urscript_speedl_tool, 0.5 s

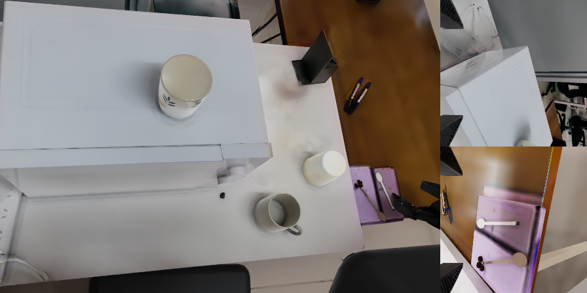R 740 812 206, -23 74 63, -94 0 -35, 108. L -230 506 143, 29 57 77, 94 -1 -35, 108. Camera 849, 26 91 32, 96 -27 0

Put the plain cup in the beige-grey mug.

speedl(in_tool([-0.090, -0.065, -0.008, 0.39, -0.35, 0.56]), a=5) # right
rq_move(0) # right
speedl(in_tool([0.000, 0.000, 0.000, 0.00, 0.00, 0.00]), a=5) # left
rq_move(0) # left
